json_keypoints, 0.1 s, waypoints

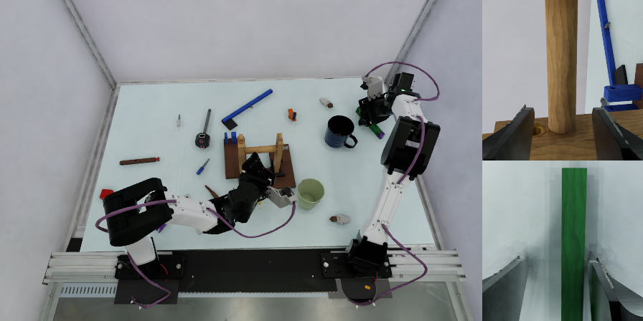R 530 -439 18, 54 27 -80, 43 -90 -2, 37. L 277 -19 157, 88 -45 -15, -17 -1 -98, 37. Camera -185 7 961, 50 2 -87, 0 -100 -3
{"right": {"points": [465.1, -471.5, 113.9, 517.5, -413.0, 18.8, 542.2, -464.8, 17.9]}, "left": {"points": [170.8, 34.9, 175.0, 271.6, -19.4, 129.3, 281.4, -18.7, 185.2]}}

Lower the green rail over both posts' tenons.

{"right": {"points": [468.2, -476.9, 117.3, 523.3, -418.2, 23.8, 548.3, -470.3, 23.6]}, "left": {"points": [170.5, 34.0, 175.3, 271.5, -19.6, 129.2, 281.4, -19.1, 184.9]}}
